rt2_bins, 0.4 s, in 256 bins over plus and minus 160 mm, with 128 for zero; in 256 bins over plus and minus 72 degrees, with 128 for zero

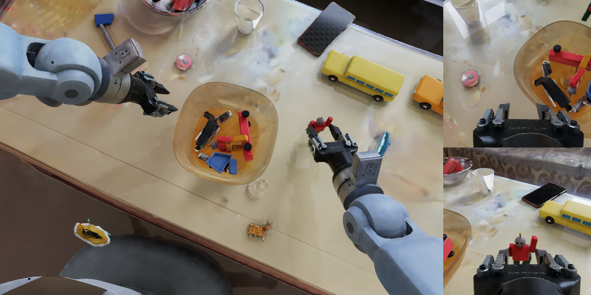R 529 -332 84, 75 28 -61, 34 -94 -1, 44. L 491 21 113, 30 -36 -88, -75 -66 1, 45. Camera 205 -155 869, 26 4 -96, 24 -97 2

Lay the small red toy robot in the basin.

0 126 139 132 121 151 172 255 177 194 116 125 125 185 158
